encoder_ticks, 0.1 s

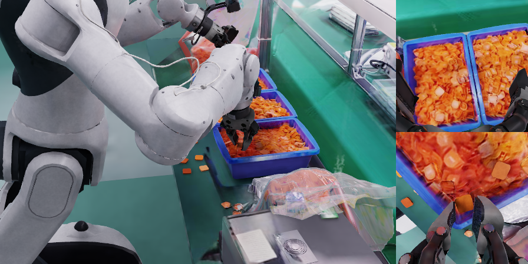R joints -28 -49 15 -104 -30 4 71, 392 -89 100, 17 25 -95, 84 -54 0, 22. L joints 89 -83 -94 -126 79 -6 -63, 460 262 214, 81 -7 -58, -11 -99 -3, 121. Camera 107 -1176 787, 14 85 -51, 99 -16 0
1729,1492,2221,859,1709,2097,2855,22,3062,1100,976,612,2948,1982,1330,121

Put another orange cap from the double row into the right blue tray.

1764,1451,2198,955,1723,2044,2827,0,3062,1100,976,612,2948,1982,1330,121
